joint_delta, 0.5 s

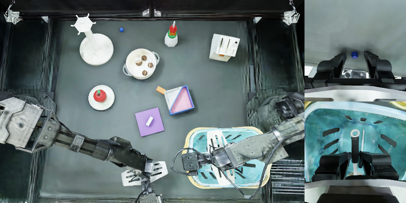R joints 26 -6 29 5 65 16, -153 -208 111, -7 -3 -100, 98 15 -8, 14. L joints -20 32 -1 -21 47 67, -228 13 14, -33 -9 -94, 26 -97 1, 40. Camera -120 0 850, 21 0 -98, 0 -100 0

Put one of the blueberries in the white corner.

R505545537502438494486 L501502499499504501460
